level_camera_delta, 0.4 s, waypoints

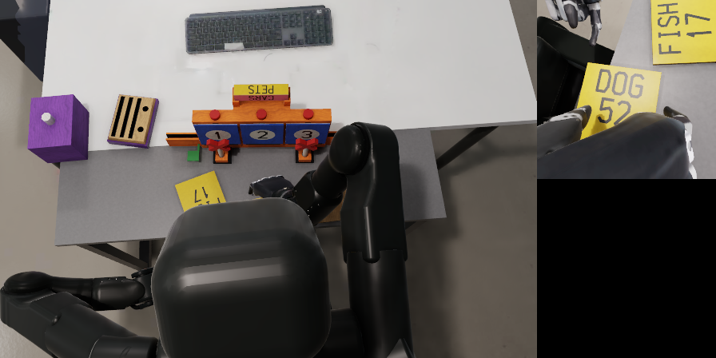R -47 1104 281, -43 85 -29, -37 13 92, 76, tips -22 72 170, -24 160 175, -27 102 120, -46 104 116, -64 103 111. L -127 1128 178, 88 2 48, -6 100 6, 43, tips -6 85 166, -5 146 176, 7 100 122, 26 105 118, 44 108 116. Camera 1146, -2 95 31, 100 2 0

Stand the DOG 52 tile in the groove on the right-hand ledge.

R501500499500500499499t500499500i500501500 L508512501495493494497t500499500
